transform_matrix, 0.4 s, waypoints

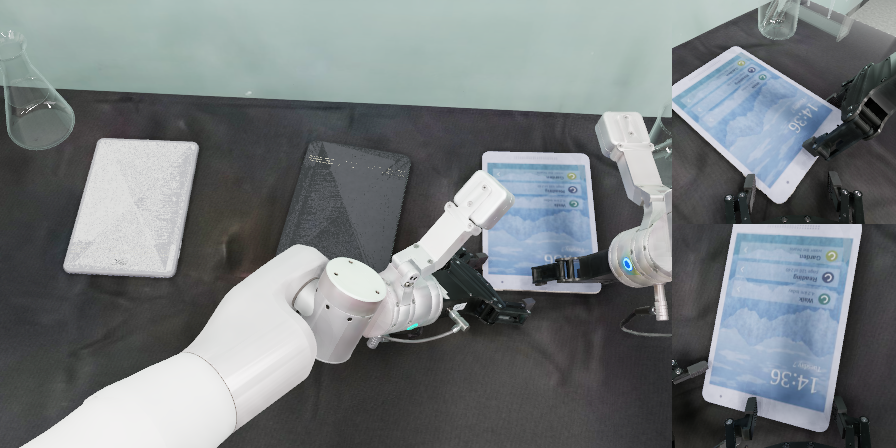R 588 -275 26, 39 16 -91, 11 -99 -13, 70. L 580 -190 18, 44 -71 -55, -81 -58 10, 70. Camera 107 -13 840, 56 1 -83, 2 -100 0
right matrix: 0.915 0.115 0.388 0.588 0.054 -0.985 0.164 -0.275 0.401 -0.129 -0.907 0.026; gripper: 0.070
left matrix: 0.390 -0.807 0.444 0.580 -0.398 -0.583 -0.709 -0.190 0.830 0.099 -0.548 0.018; gripper: 0.070

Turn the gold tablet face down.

right matrix: 0.829 -0.058 0.556 0.588 -0.196 -0.962 0.192 -0.256 0.524 -0.268 -0.809 0.040
left matrix: 0.393 -0.816 0.424 0.572 -0.395 -0.566 -0.724 -0.199 0.831 0.117 -0.545 0.018
